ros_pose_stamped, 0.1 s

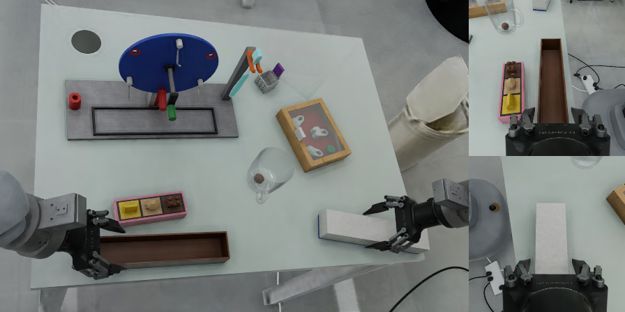R 386 -411 27, 7 33 -94, 98 -20 0, 72. L 367 100 42, 0 -65 -76, -100 1 0, 64. Camera 161 195 880, 40 -33 -86, -13 -94 31
right_pose: {position: {x: 0.3856, y: -0.4106, z: 0.0265}, orientation: {x: -0.763, y: -0.623, z: -0.135, w: 0.109}}
right_gripper: {position: 0.0717}
left_pose: {position: {x: 0.3666, y: 0.1000, z: 0.0423}, orientation: {x: 0.662, y: -0.666, z: 0.244, w: 0.242}}
left_gripper: {position: 0.0639}

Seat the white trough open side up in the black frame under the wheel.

right_pose: {position: {x: 0.3856, y: -0.4107, z: 0.0252}, orientation: {x: -0.763, y: -0.623, z: -0.135, w: 0.110}}
right_gripper: {position: 0.0724}
left_pose: {position: {x: 0.3664, y: 0.1032, z: 0.0513}, orientation: {x: 0.662, y: -0.666, z: 0.244, w: 0.243}}
left_gripper: {position: 0.0643}
